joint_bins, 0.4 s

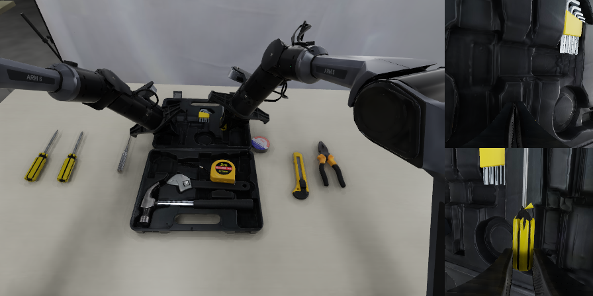R joints 11 131 -102 28 54 4, 456 -51 71, 14 43 -89, 3 -90 -43, 15. L joints -17 125 -80 -46 32 14, 458 91 38, 32 -48 -81, 4 -85 52, 0. Camera 17 -23 472, 66 -3 -75, 0 -100 4

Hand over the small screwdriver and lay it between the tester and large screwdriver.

131 127 137 154 120 113 0 129 117 112 156 150 95 0
